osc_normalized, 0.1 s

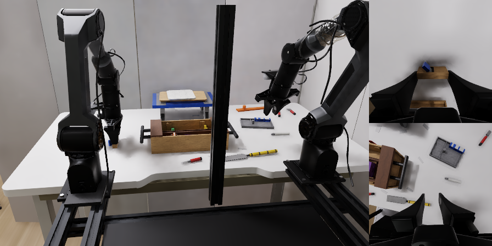R 231 -270 130, 32 9 -94, 27 -96 0, 31. L 294 276 32, 0 0 -100, 100 1 0, 67. Camera -617 126 475, 91 -10 -40, -11 -99 0

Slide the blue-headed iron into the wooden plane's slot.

[0.000, 0.000, 0.000, 0.000, 0.000, 0.000, 0.36, 0.000, 0.000, 0.000, 0.000, 0.000, 0.000, -0.61]
